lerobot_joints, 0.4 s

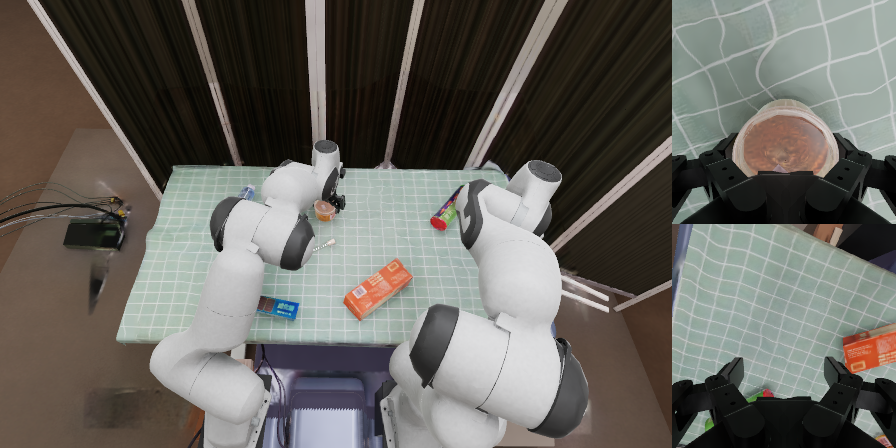R joints -37 -19 13 -142 5 123 84, 398 -423 276, 0 0 -100, -39 92 0, 78. L joints -23 44 7 -94 -7 137 -41, 652 47 38, 0 0 -100, -30 -95 0, 85. Camera -113 -8 1181, 52 1 -85, 6 -100 2
{"right_j1.pos": -37.2, "right_j2.pos": -18.7, "right_j3.pos": 13.3, "right_j4.pos": -141.7, "right_j5.pos": 5.2, "right_j6.pos": 123.4, "right_j7.pos": 84.4, "right_grip.pos": 92, "left_j1.pos": -23.4, "left_j2.pos": 43.6, "left_j3.pos": 7.0, "left_j4.pos": -94.2, "left_j5.pos": -7.2, "left_j6.pos": 137.2, "left_j7.pos": -40.9, "left_grip.pos": 100}

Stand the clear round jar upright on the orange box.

{"right_j1.pos": -37.2, "right_j2.pos": -18.7, "right_j3.pos": 13.3, "right_j4.pos": -141.7, "right_j5.pos": 5.2, "right_j6.pos": 123.4, "right_j7.pos": 84.4, "right_grip.pos": 92, "left_j1.pos": -23.4, "left_j2.pos": 43.3, "left_j3.pos": 7.0, "left_j4.pos": -94.6, "left_j5.pos": -7.2, "left_j6.pos": 137.1, "left_j7.pos": -40.9, "left_grip.pos": 49}
